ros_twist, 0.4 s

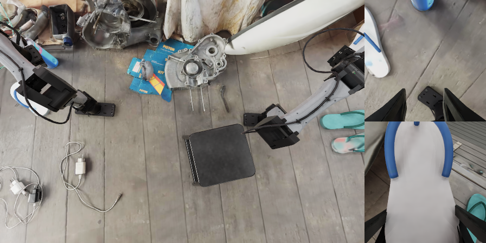R 181 -628 309, 59 -61 -53, -66 -74 13, 75. L 119 601 207, 9 15 -98, 63 -78 -7, 45. Camera -204 -29 890, 19 1 -98, 7 -100 0

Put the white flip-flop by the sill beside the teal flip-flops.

right_twist: {linear: {x: 0.000, y: -0.091, z: -0.117}, angular: {x: 0.07, y: -0.06, z: -0.37}}
right_gripper: {position: 0.035}
left_twist: {linear: {x: -0.033, y: 0.127, z: -0.016}, angular: {x: -0.12, y: 0.12, z: 0.02}}
left_gripper: {position: 0.046}
